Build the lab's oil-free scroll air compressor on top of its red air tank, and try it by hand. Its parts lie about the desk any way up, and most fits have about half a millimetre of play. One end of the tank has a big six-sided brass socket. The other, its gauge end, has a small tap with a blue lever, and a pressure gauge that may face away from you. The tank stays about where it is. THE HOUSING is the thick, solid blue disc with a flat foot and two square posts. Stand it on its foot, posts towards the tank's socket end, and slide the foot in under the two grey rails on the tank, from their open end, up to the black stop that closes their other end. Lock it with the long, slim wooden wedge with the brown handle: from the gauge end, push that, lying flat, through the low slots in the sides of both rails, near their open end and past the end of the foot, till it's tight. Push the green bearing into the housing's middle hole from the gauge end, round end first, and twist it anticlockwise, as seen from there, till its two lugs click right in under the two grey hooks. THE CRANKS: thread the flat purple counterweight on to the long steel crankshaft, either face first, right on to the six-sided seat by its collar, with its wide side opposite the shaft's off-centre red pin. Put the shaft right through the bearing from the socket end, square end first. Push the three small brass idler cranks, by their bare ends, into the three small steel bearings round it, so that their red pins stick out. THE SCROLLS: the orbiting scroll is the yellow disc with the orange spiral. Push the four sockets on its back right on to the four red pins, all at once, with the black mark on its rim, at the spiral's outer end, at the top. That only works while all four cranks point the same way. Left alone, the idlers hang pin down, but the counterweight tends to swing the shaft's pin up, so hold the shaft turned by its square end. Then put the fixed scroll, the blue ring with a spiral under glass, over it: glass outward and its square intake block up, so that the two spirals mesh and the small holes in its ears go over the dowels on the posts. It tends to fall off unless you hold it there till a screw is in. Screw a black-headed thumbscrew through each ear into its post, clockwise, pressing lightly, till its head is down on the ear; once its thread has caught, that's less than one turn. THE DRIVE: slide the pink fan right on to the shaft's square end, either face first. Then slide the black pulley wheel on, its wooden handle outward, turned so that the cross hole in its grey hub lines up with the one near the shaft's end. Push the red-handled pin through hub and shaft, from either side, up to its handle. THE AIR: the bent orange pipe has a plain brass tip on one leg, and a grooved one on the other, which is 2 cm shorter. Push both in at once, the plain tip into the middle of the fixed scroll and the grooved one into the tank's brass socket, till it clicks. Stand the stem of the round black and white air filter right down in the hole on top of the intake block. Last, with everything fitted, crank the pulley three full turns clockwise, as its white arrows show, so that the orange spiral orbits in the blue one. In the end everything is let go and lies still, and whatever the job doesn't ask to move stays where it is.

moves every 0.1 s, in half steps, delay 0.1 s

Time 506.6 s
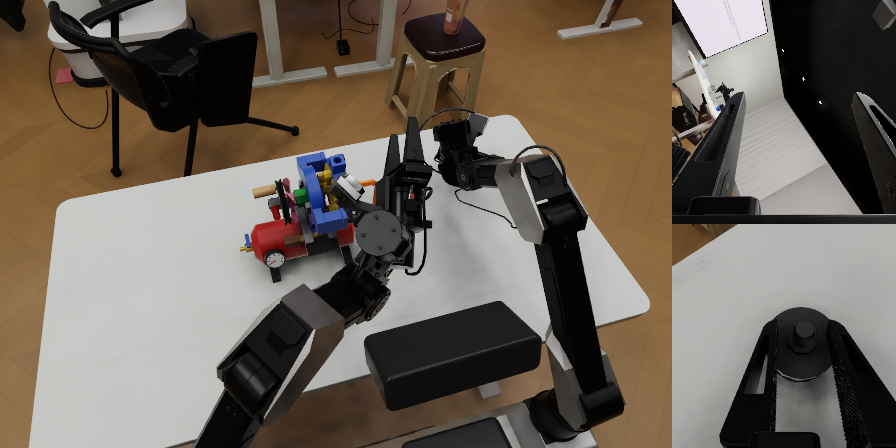C555 R578692439538549579590500457029 L524614374501459591524412460064

hold
R500500500500500500471
R500500500500500500471
R500500500500500500484
R500500500500500500484
R500500500500500500484
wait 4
R500500500500500500514
R500500500501500498513
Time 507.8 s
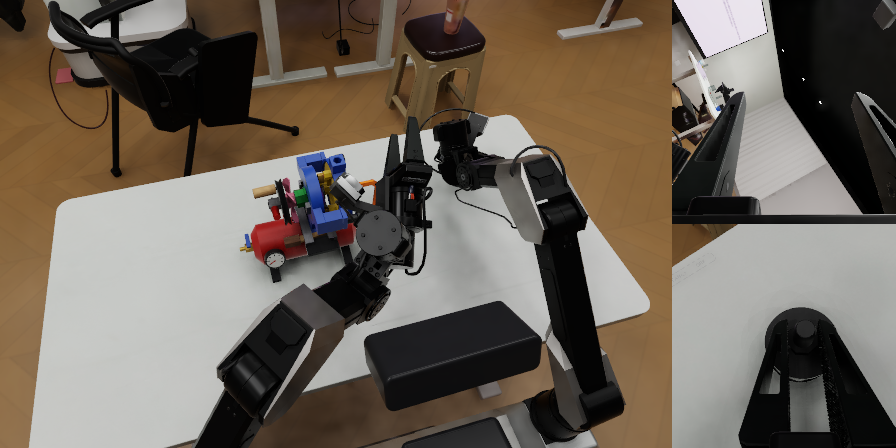C555 R578692439538549579590501457018 L524614374501459591524412460064

R500500500500500500511
hold
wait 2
R498496493
R494492486
R488488476
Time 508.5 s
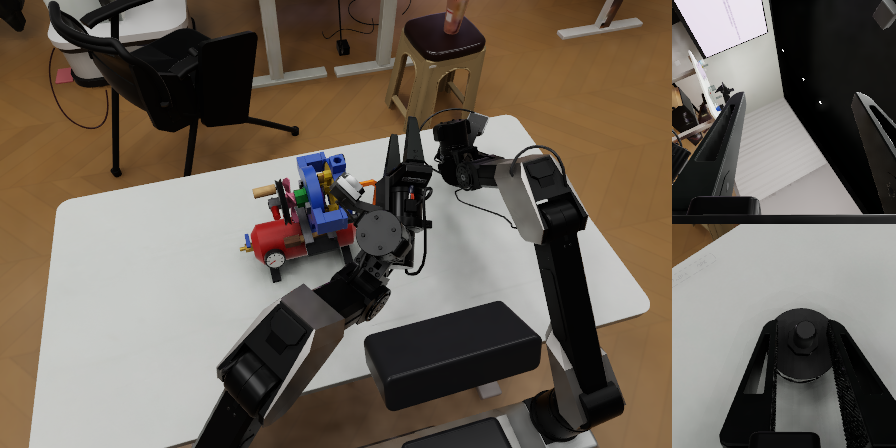C555 R578692439537549579590500457029 L524614374501459591524412460064

R485480473
R483480474
R488484478
R491488481
R492492485
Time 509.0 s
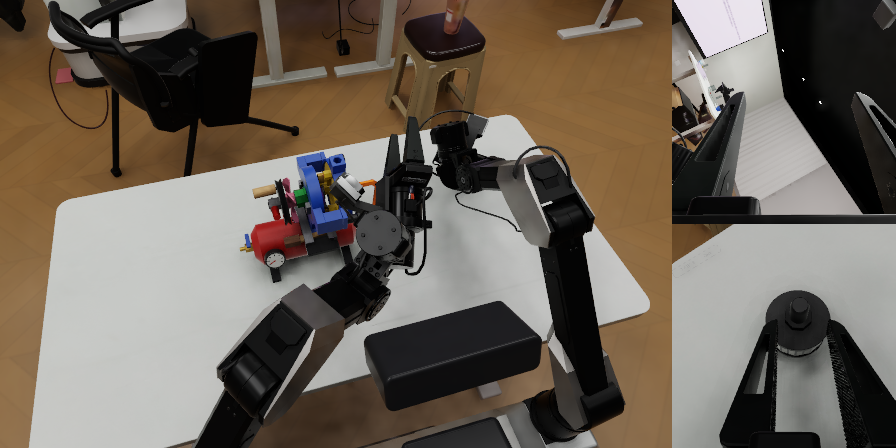C555 R576689434538549579590501457029 L524614374501459591524412460064

R491492487
R491492487
R492490485
R491490487
R495494490
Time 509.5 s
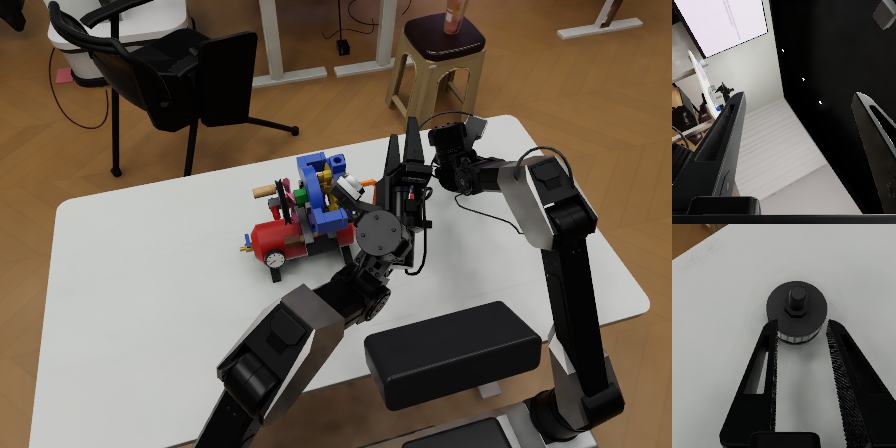C555 R575687431537549579590501457029 L524614374501459591524412460064

R497496495
R497498497
R499498498
hold
R497498497
R496498499
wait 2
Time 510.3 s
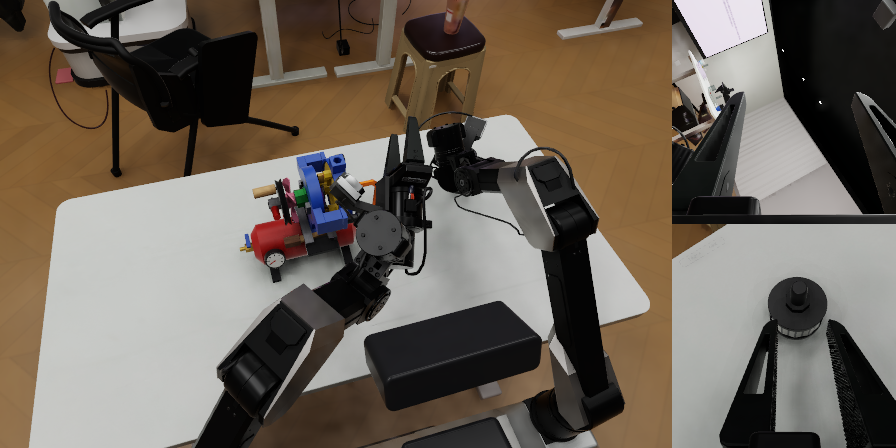C555 R574687431537549579590500457029 L524614374501459591524412460064

hold
R507508512
R513514525501500498500
R514518529
R517520528
R511514520
R508508517
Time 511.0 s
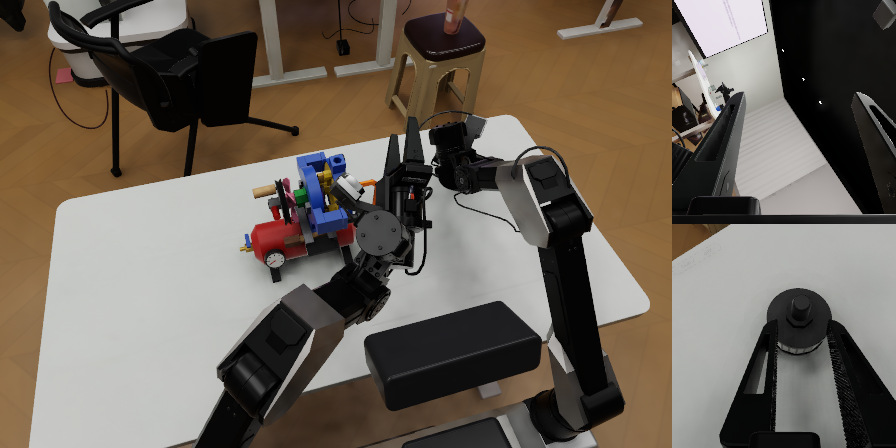C555 R576689435538549579590500457029 L524614374501459591524412460064

R506508516502500499500
R508510517
R510512515
R510512515
R509506513
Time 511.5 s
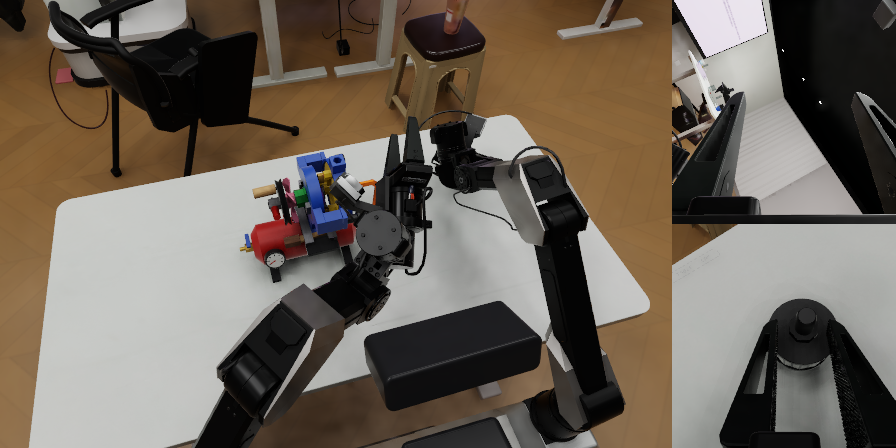C555 R577691438538547579590499457029 L524614374501459591524412460064

R505504510
R503502505
R503502503
R503504503
R503504503
R501504502
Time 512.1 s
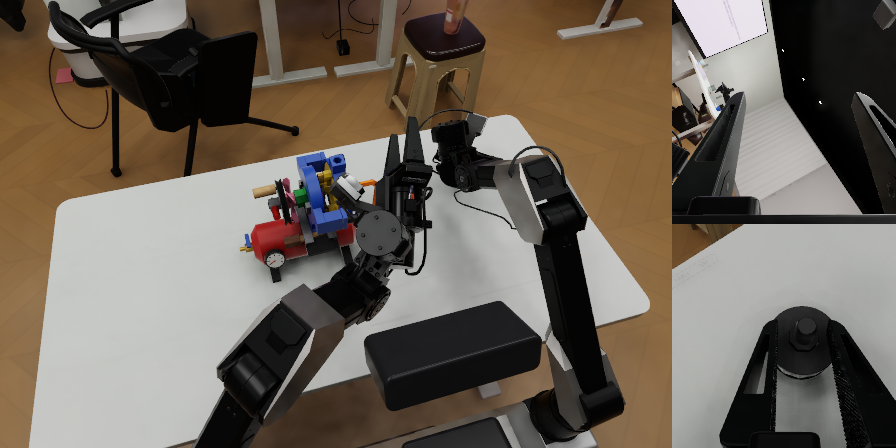C555 R578692439538547579590500457029 L524614374501459591524412460064

hold
hold
hold
hold
R500500500500500500471
R500500500500500500471
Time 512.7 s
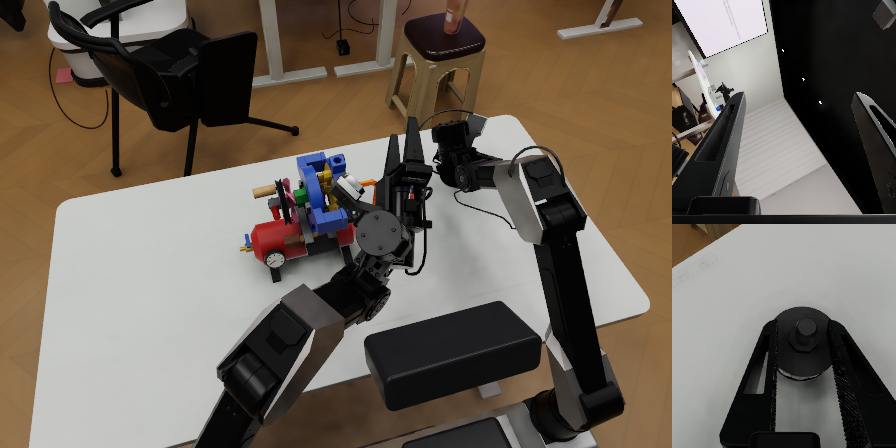C555 R578692439538547579590500457017 L524614374501459591524412460064

R500500500500500500483
R500500500500500500484
R500500500500500500484
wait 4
R500500500500500500514
R500500500500500500514
R500500500500500500511
hold
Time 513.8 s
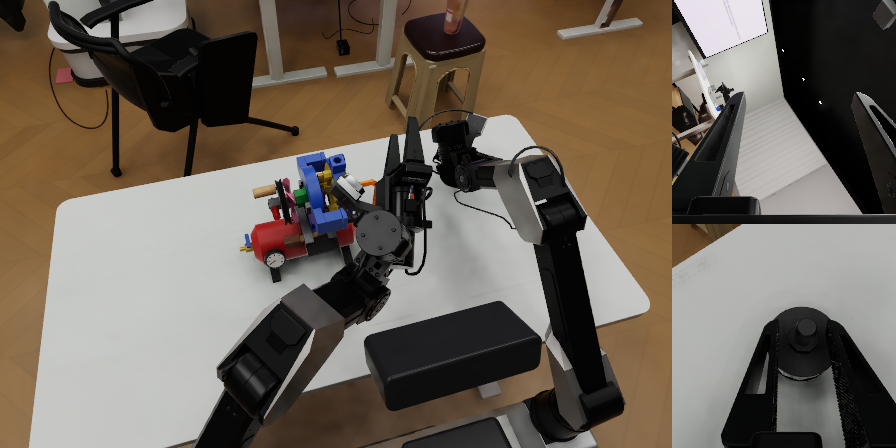C555 R578692439538547579590500457029 L524614374501459591524412460064

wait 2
R498496493
R493492488
R488488476
R485480473
R483480472
